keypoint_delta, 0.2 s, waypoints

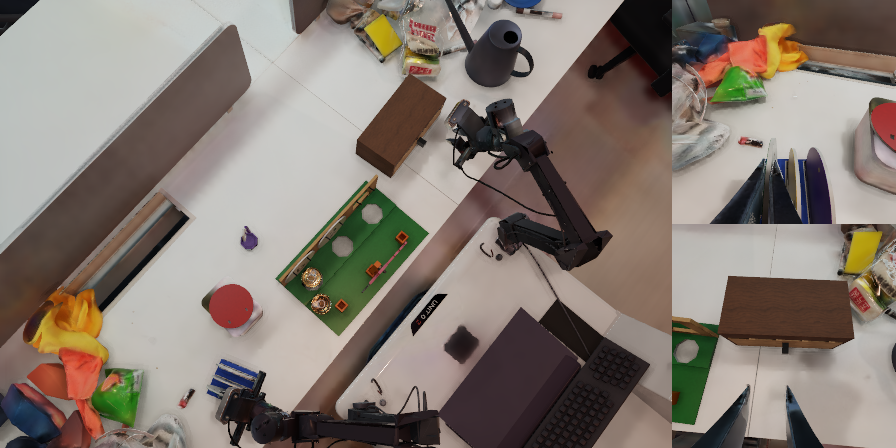R 294 1276 539, -53 76 37, 57 0 82, 28. L -264 1351 -82, -86 39 34, 36 0 93, 4. Camera 1498, 0 97 24, 100 0 0

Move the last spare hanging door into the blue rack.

R500500500497500496502500503 L495501498499501495502501503
